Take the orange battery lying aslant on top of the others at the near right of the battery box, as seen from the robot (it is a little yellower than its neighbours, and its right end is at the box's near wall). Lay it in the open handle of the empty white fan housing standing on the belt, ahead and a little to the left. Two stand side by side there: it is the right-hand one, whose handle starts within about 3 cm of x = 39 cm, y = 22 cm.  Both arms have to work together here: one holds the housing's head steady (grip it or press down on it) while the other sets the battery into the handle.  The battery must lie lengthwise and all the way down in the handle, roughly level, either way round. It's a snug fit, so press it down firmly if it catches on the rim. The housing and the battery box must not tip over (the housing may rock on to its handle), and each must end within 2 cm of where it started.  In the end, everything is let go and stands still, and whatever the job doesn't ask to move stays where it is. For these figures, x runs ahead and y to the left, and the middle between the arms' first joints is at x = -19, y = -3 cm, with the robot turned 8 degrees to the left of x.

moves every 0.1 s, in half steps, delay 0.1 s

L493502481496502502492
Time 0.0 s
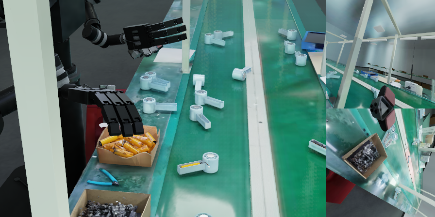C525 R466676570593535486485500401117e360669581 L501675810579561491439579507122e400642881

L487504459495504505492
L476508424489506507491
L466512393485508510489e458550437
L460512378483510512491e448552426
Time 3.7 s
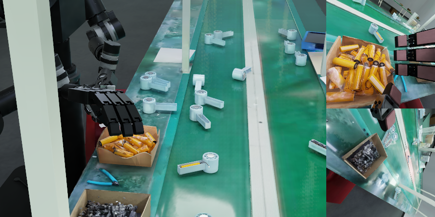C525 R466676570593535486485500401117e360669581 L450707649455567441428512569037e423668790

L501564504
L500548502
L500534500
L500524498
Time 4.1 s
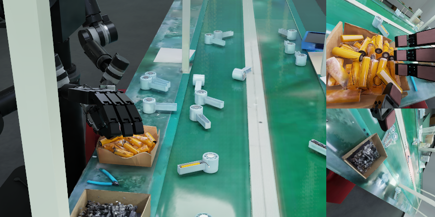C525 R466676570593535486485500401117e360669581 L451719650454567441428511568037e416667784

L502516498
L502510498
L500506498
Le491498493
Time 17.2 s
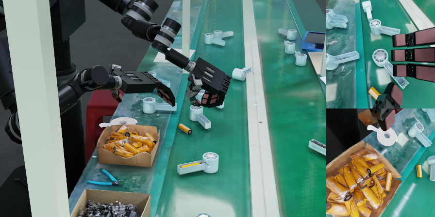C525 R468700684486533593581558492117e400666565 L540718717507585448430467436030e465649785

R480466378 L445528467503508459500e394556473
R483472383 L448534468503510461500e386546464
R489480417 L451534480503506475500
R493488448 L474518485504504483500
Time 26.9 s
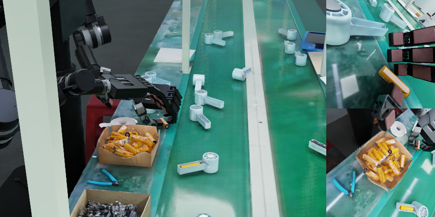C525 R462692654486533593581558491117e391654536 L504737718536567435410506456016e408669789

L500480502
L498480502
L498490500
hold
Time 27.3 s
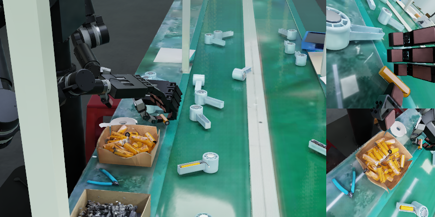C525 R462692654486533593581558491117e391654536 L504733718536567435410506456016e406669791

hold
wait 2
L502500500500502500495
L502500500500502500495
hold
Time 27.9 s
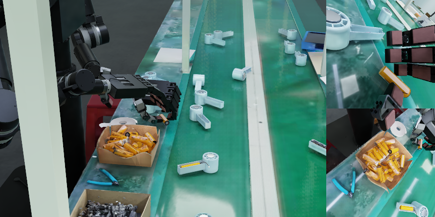C525 R462692654486533593581558491117e391654536 L504733718535567435410505457010e406669791

hold
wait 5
L504494499500498502500
L510490501501498504500
L520480501501498510500
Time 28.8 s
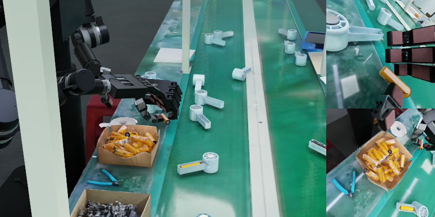C525 R462692654486533593581558491117e391654536 L505732718535568435410505456010e405669790

L531472502504496516500
L541468503505494520500
Re487506508 L546466500503494524500
Re485508510 L553470501504494528500
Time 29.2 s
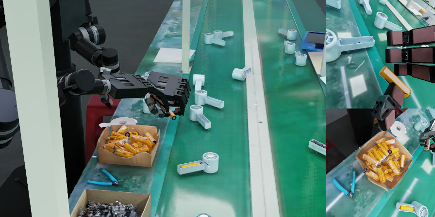C525 R463692654486534593581558491117e391654537 L513726718527575440411496454010e403667785

R498500502 L555474503504492532500
R502504518 L552478497502490534500e609514520
R506510531500498500500 L564478500503490536500e722556628
R510516561500496500500 L571486505512498543500e762530623
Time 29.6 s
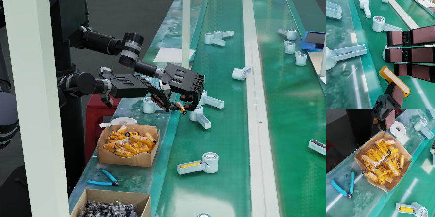C525 R463693657486533593581558491117e390657541 L524720718518580443417482448009e410659772

R513520587500496500500 L574492515518500548500e769480584
R516524609500494500500 L574496525518498546500e733442542
R520530620500494500500 L586482523514496530500e678420507
R518528625502494500500 L566488514509496519500
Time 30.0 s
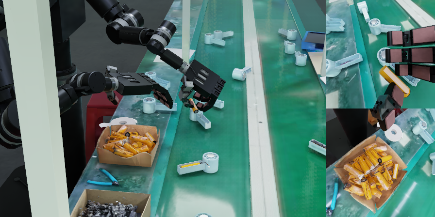C525 R467698676483534592581558494117e398664557 L537720720494586450427462444009e452657785

R516528627502494500500 L547494508506496517500
R524530620500494500500 L529500504504496514500e561450490
R527528615 L523496505503498508500e542464497
R538528604500496500500 L511496505
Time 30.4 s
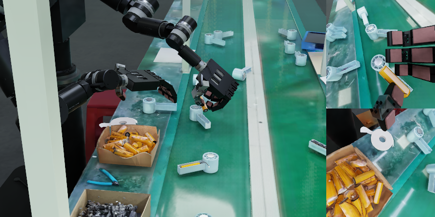C525 R472705703479534592582558497117e407668581 L545719722484587453433456440009e469645783

R545526595
R555524584e542480591
R560524577 Le520488514
R553520570 Le524486517
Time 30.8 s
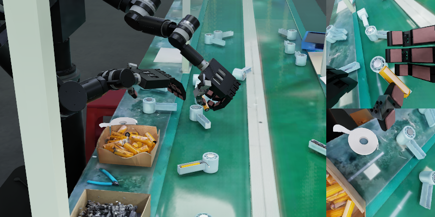C525 R483712722478534591582557499117e416665601 L546719722484587453434455440009e472643782

R546516559 L506498503
R531512540
R521510523
R510504513
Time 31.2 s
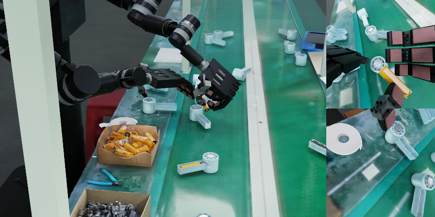C525 R492715733478534592582558499117e423660614 L546719722484587454434455440009e474641784

Le509496507
Le509496507
hold
hold
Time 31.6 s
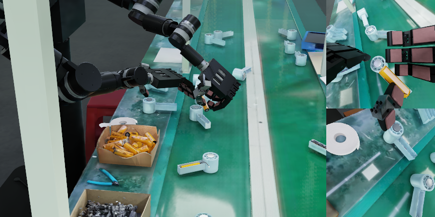C525 R492716734478534592582557499117e424659616 L546719722484587454434455440009e475640784

hold
R500508500 L500504500
R502516500 L500506500
R502526498 L500512500498500498500
R500536498 L500520498
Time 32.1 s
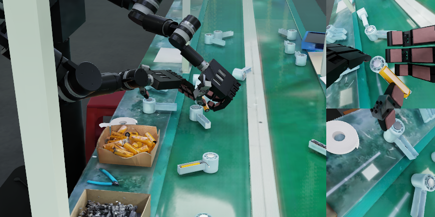C525 R493718734478534592582557499117e424658617 L547720722484587453434455440009e475640784

R498532498 L498524500498498498500
R498526498 L498524500
R496518499 L498524500498500498500
R494512499 L500522498
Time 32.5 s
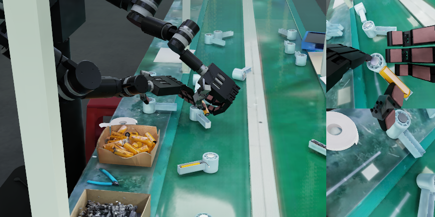C525 R493724734478534592582557499117e423658620 L547725722486586451433455440010e473642784

R496508499 L500516500
R498506498 L498508500
L498504500
hold
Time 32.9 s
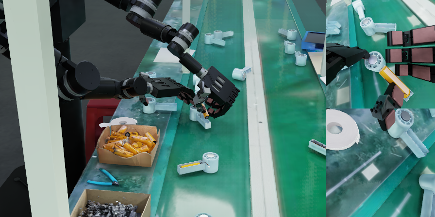C525 R492726734478534591582557499117e422658620 L547728722486586451433455441010e473642783

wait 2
L500504500500498498500
L500508500
L498514500
L498516500
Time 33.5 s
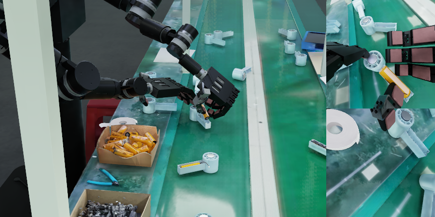C525 R492726733478534591582557499117e422658620 L547729722487586451433456440010e472643783

L498512500
L500508498e487506492
L500504498e489506493
L496502499
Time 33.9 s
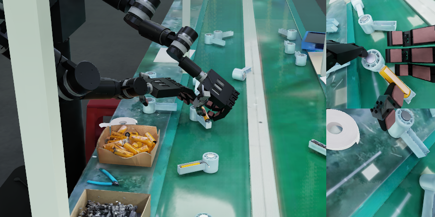C525 R492726733478534592582557499117e422658620 L547731722487586451433456440010e470643781

L500500500500498500528
L500500500500498500528
L500500500500500500507
hold
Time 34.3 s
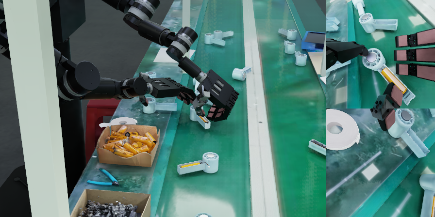C525 R492726733478534591582557499117e422658620 L546731722488586451434456439036e470643781

hold
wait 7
L501500506
L501500510
L502504516
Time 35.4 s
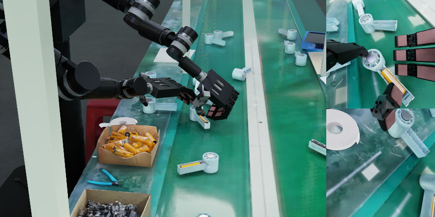C525 R492726733478534591582557499117e422658620 L547731722488586451434456440035e470644782

L503504522
L503510520
L502518514
L501520506
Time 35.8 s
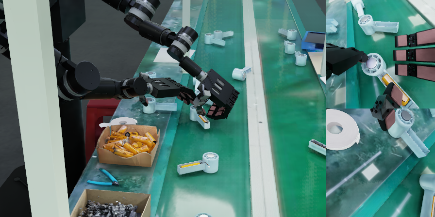C525 R492726733478534591582557499117e422658620 L547733726488586450434456440035e470645785

L500520502
L498512500
L498506500
hold
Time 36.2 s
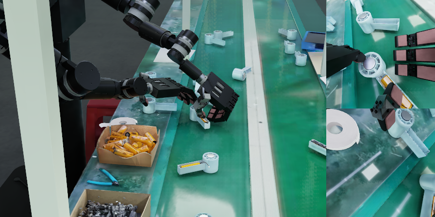C525 R492726733478534591582557499117e422658620 L547736727488586451434456439035e470645784

hold
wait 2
L500502500
hold
L500502500
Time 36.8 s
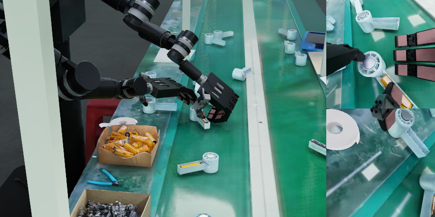C525 R492726733478534591582557499117e422658620 L547737726488586450434456440035e469645783

L500504500
hold
hold
L502488500
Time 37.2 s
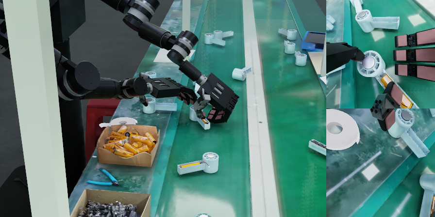C525 R492726733478534591582557499117e422658620 L547737726488586450434456440035e469645783

L502478502
R500496500 L506456503
R500494500 L511438507
R500486500 L526422513498500498516
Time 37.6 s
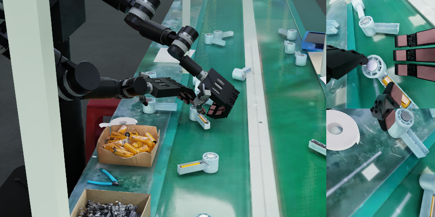C525 R492725734478534592582557499117e422659619 L548730727487586451434456439035e471645787

R500480498 L537412519498500498516
R479474479 L532432516
R459470461 L524454511e535470520
R442472445 L511478507e528476515
